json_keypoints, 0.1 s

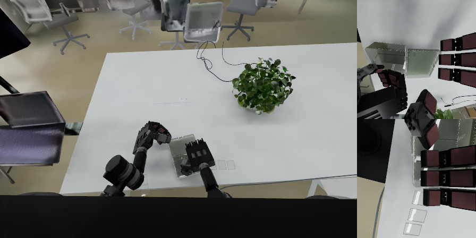R 430 -56 36, 17 72 -67, 68 -58 -46, 8, tips -18 94 159, -33 95 126, -37 117 105, -35 139 83. L 539 77 139, 61 -78 12, -45 -22 86, 59, tips -23 -98 157, -24 -155 168, -28 -181 147, -27 -199 118. Base. Camera 110 -2 933, 57 3 -82, 2 -100 -2
{"right": {"points": [410.3, -143.1, 115.9, 420.8, -48.2, 41.9, 439.5, -64.2, 29.2], "thumb": [-18.4, 93.9, 158.6], "index": [-32.8, 95.1, 126.0], "middle": [-36.6, 117.1, 104.9], "ring": [-35.0, 138.8, 82.8]}, "left": {"points": [466.3, 170.9, 124.7, 521.2, 68.1, 173.7, 557.3, 85.4, 105.1], "thumb": [-23.1, -98.5, 156.8], "index": [-24.5, -155.1, 168.2], "middle": [-28.3, -180.6, 146.7], "ring": [-27.3, -198.8, 118.4]}, "base": [0.0, 0.0, 0.000]}

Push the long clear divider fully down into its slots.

{"right": {"points": [410.6, -142.6, 119.5, 421.3, -48.2, 45.0, 439.4, -63.6, 32.8], "thumb": [-18.1, 93.9, 158.9], "index": [-32.8, 95.5, 126.4], "middle": [-36.1, 116.4, 104.2], "ring": [-34.9, 138.2, 82.3]}, "left": {"points": [466.4, 170.8, 124.8, 521.4, 68.1, 173.6, 557.3, 85.2, 105.4], "thumb": [-23.3, -98.7, 156.0], "index": [-24.8, -154.5, 167.7], "middle": [-28.0, -181.0, 147.0], "ring": [-27.0, -199.2, 118.7]}, "base": [-0.3, 0.2, 0.000]}
